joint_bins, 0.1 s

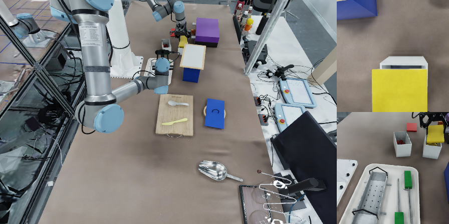R joints 34 -84 104 -20 127 -4, 323 -197 176, -7 70 -71, 100 9 -1, 45. L joints -34 -114 -105 -91 -100 34, 466 259 100, 19 11 -97, -97 17 -17, 70. Camera 419 -1121 994, -3 57 -82, 100 7 1

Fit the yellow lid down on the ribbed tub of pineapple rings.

128 128 128 128 128 128 131 129 128 128 128 128 128 86
